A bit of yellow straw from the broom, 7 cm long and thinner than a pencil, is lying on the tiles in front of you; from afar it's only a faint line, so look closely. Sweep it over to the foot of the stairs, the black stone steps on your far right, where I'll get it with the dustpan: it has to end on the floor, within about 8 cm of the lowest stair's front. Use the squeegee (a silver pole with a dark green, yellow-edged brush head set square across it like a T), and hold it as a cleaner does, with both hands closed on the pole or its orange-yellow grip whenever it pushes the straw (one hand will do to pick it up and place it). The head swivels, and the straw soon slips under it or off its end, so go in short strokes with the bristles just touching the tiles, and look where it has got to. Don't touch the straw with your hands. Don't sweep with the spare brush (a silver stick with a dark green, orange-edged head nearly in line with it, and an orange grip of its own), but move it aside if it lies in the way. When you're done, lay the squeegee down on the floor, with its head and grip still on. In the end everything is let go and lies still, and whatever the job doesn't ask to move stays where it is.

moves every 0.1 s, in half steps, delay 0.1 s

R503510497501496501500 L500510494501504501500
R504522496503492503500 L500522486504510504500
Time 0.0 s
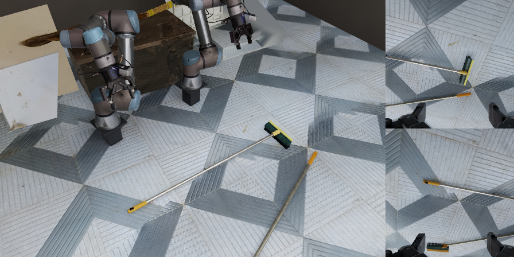C544 R430714499532589467573498568087 L574712615532588464574501567088

R511554486506480508500 L499552466510524507500
R515584478510470513500 L500582448516538512500
R522618468513458518494 L500614428523552514494
R526642464515450522494 L501640412529564516494
R530660460516444527490 L499656402533572518490
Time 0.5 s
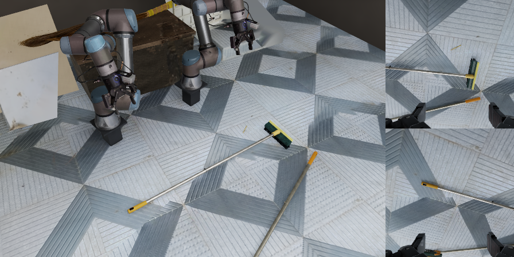C544 R432723497531591474566499576087 L573721609523591466583500556088

R532670458516440529491 L500666395537576516490
R533676457515438531493 L499672394539578515491
R533678457515438531493 L500674392540578510493
R534680455513438532494 L499674391540580508493
R533680454511438532494 L500670390540580505494
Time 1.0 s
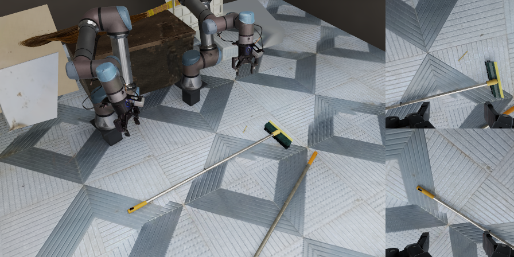C544 R436748490523597490540500592076 L574745594505598479598500521077

R533680454508438535494 L502672391541580500492
R533680454506436534494 L502672391541580498494
R532680455504436534493 L503672390541580492492
R532680455502436535494 L503672390541580489494
R531678453499438535493 L503672390539580485493
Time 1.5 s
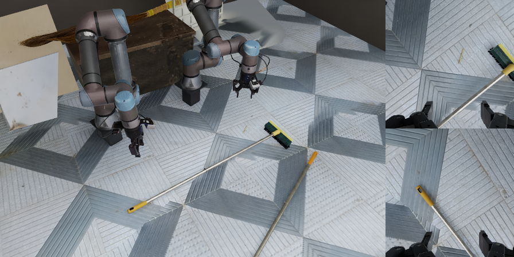C544 R441774483507600499508500600069 L574771578500600500598500479069

R531678453498438534494 L505672388538580484494
R531678453495438534494 L505672388538580481493
R531678453492438534493 L505672388535580478494
R530670454491440533494 L506664392532576475493
R530664457491442530494 L505656397529574475494
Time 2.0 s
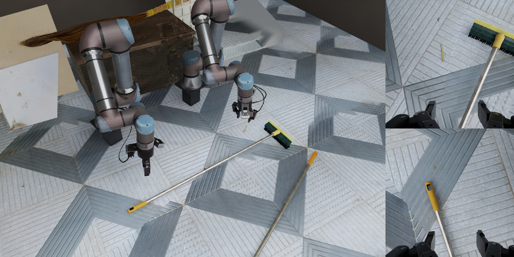C544 R446801475489599497476500597061 L575797561513598517581500441062

R526642461491450527495 L505636411523564475494
R525624465491456521500 L504618421521556478495
R518592473492466517500 L503590439514542483500
R514568480493476513500 L502566455510532487500
R510542487496484507500 L501542470505520491500
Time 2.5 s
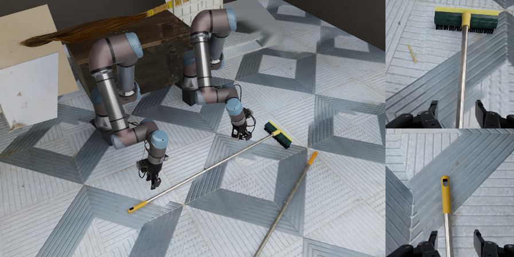C544 R449821470478597488453500588054 L576816548531593522558500419055

R507524493499490504500 L501526482504512496500
R504514496 L500514489503506497500
R503506497 L500506494
R503504497 L501502496
L500502497
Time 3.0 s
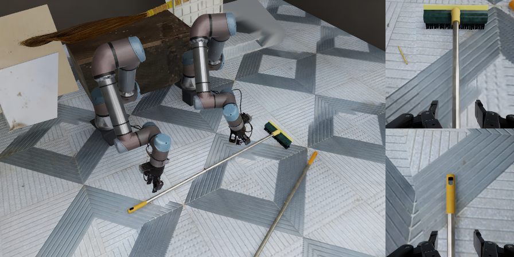C544 R450826469476596486448499585054 L576820546534591522553500415055

hold
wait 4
R500512500 L500512500
R500524500 L500524500
R501556499 L501556499
R500584497 L501584499
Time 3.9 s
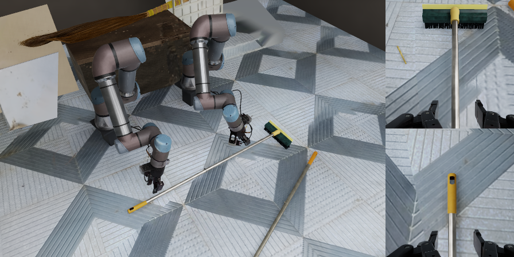C544 R450827468476596486447500585054 L576822545535591522552500415055

R501602496 L501602499
R500610497 L501610499
R500602497 L503602500
R500590497 L501592501
R500570497 L501572501
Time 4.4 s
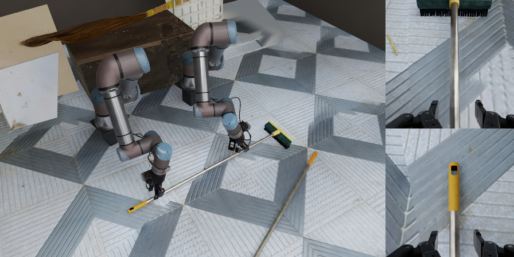C544 R451841468476596486447500585054 L576836544535591522552500415055

R500554497 L501554501
R500534500500500500460 L501536501500498500460
R500520500500500500460 L501520501500498500460
R500510500500500500460 L501510501499498501460
R500504500
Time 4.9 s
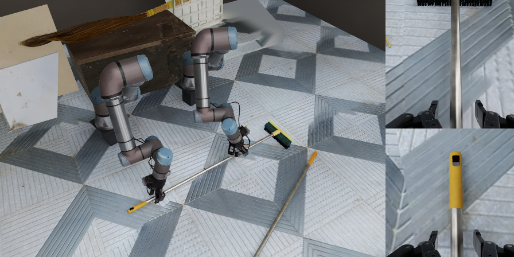C544 R451849467476596486447500585046 L576843545535591522552501415050

R500500500500500500462 L501502501499500501460
R500500500500500500477 L501500501500500500469
R500500500500500500481 L501500501500500500481
R500500500500500500481 L500500503500500500481
R497478500499500501481 L496486504500500500481
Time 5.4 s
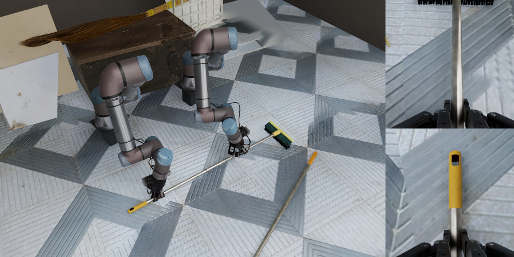C544 R451849467476596486447500585019 L576844544534591522553500415020

R496458502 L493472507499500501490
R486436503497496503490 L475458523497496503490
R477420503496492504490 L458446538497492503490
R468434508496488504490 L436454558497488503490
R459450511497486503490 L420466573499486501490
R455470515499484501490 L409478584499484501490
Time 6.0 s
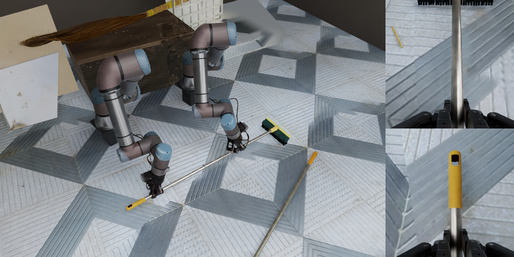C544 R449841468475596484445500583019 L572839549533592522555500417020

R457482517499482501490 L403486590499482501490
R459494516500482500490 L409496587500482500490
R465502516500484500490 L416502583500484500490
R472516515500486500490 L429514568500486500490
R476526513500490500490 L443524556500490500490
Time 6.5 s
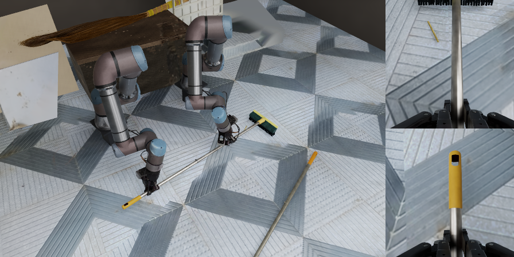C544 R443839470476595481438500578019 L558837562530592524562500422020

R483530509500492500490 L460528539500492500490
R487532507 L474528525
R492524503 L483520515
R494516503 L492516509
R496508502 L496508504
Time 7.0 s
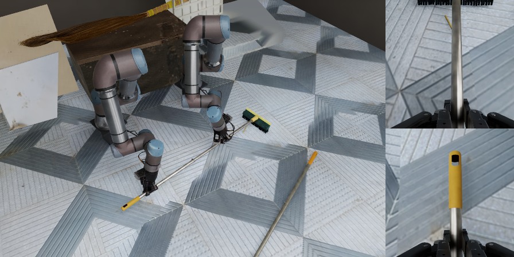C544 R441842471477595480435500576019 L552841567529592525565500424020

R497504503 L499504501
hold
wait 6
R491500492 L491500492
R483500483 L483500486
R458500463 L457502464
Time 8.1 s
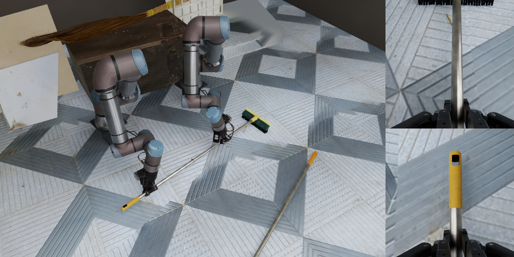C544 R440843472477595481434500576019 L552842568529592526565500424020

R437502445 L437502445
R411502420 L411502423
R392500402 L389502405
R377500391 L376500392
R370498384 L367500387
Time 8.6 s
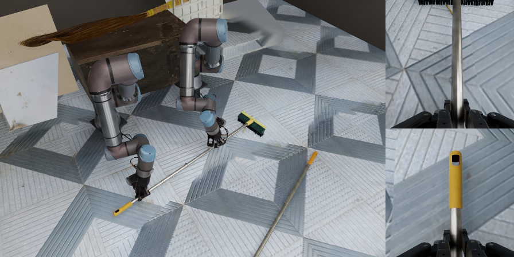C544 R430844463477595481434499576019 L542842559529592526565500424020

R364498381 L363500383
R363498380 L360500383
R363498380 L360500383
R361498379 L359500382
R367498384 L365500387
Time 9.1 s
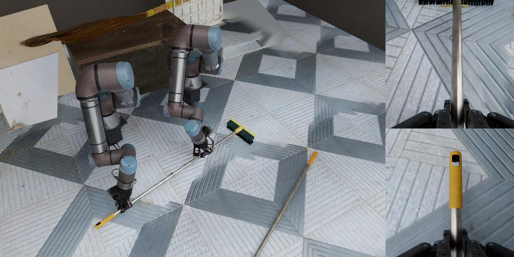C544 R410843446477595481434499576019 L522842541529592526565500424020

R373500390 L370500393
R390500403 L388500406
R405500414 L402500417
R426500435 L425500437
R447500452 L442500453
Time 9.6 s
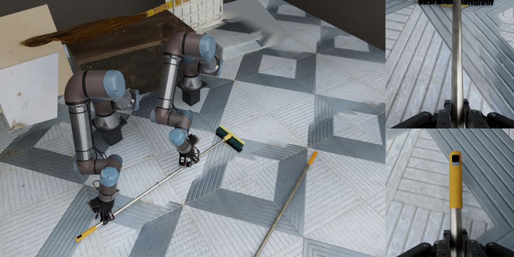C544 R392844430477595481434500576019 L504842526529592526565500424020

R467498468 L464500471
R480498481 L478500482
R491498489 L487500490
R496500493 L493500496
R498500496 L496500499
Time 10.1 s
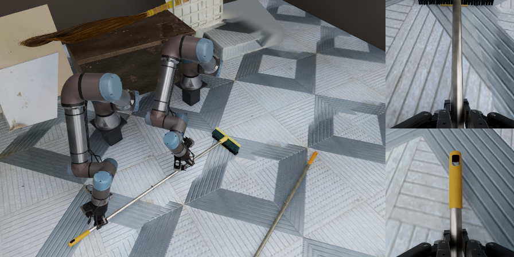C544 R386843426477595481434500576019 L499842522529592526565500424020

L496500499
L499500499
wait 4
R493500493 L493500493
R486500486 L484500488
R462500467 L462502467
R441500449 L441502449
R416500428 L416502428
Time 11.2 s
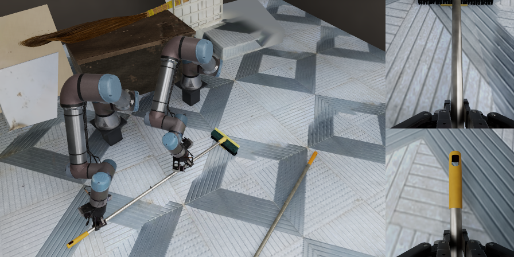C544 R384843423477595480435500576019 L496842520529592526565501424020

R398500413 L398502413
R386500402 L385502404
R379500398 L377502397
R375500394 L373500395
R500500500 L500500500
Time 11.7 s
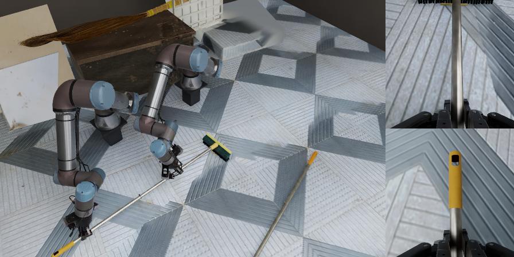C544 R371844411478596481434500575019 L482842508528593525565500424020

R500500500500500500490 L500500500500500500490
R530500526 L513502515
R533500523 L512498511
R522498515 L502496504
R514498508 L497492500
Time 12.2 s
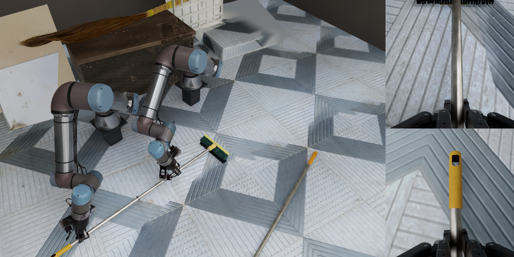C544 R369845410478596481434500575019 L481842506528593525565501424020

R510500504 L501488501
R501500499 L507484507
R497502497 L509484505
R496500496 L510484507
R494500494 L509488505
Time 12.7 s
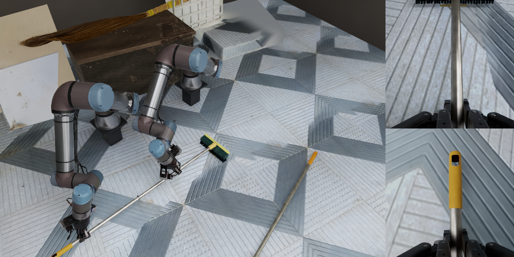C544 R370845410479596481434500575019 L481841507528593525565501424020

R493500496 L509492505
R493498496 L510496504
R493498496 L510496504
R491496497 L510498504
R491496497 L510498504
R491488497 L509490505
R491480497 L509482505
R493464496 L509466505
